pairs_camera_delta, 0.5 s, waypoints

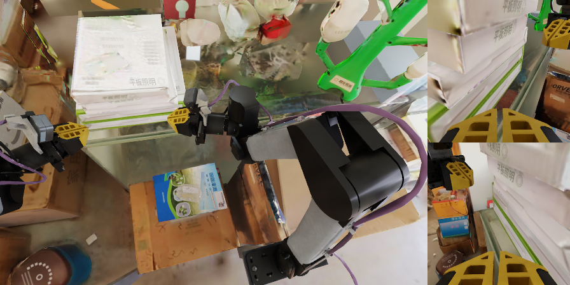R -104 -57 561, -99 -9 6, 11 -88 45, 0. L -307 -27 523, 72 -51 46, 66 70 -26, 0. Camera 615, 12 -40 -91

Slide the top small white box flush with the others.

R: position x=-4 y=-21 z=-54 rotation rx=+3.0 ry=-5.5 rz=+1.0 | L: position x=+40 y=-19 z=-52 rotation rx=+4.3 ry=+5.7 rz=+5.8
